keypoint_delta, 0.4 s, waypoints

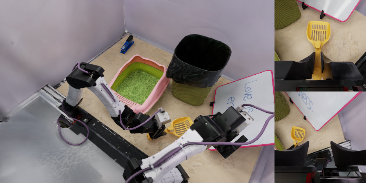R 311 722 340, 54 77 34, 53 0 -85, 79. L 129 886 474, 88 42 24, 27 -2 -96, 22. Camera 938, 0 78 63, 100 0 0

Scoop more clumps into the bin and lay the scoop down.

R500500500502500496498500504 L492512504493504525503503483
